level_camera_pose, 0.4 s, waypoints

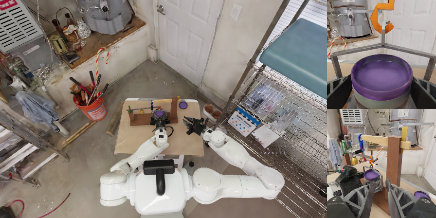R 158 1045 536, -66 30 69, 72 0 69, 15. L -8 1198 653, -8 25 97, 100 -1 8, 73. Camera 1283, 2 86 50, 100 -2 0
R539761384434530569572500569015 L498800413492525597600499508073

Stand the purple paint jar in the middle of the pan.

L498801413492525596600500508033
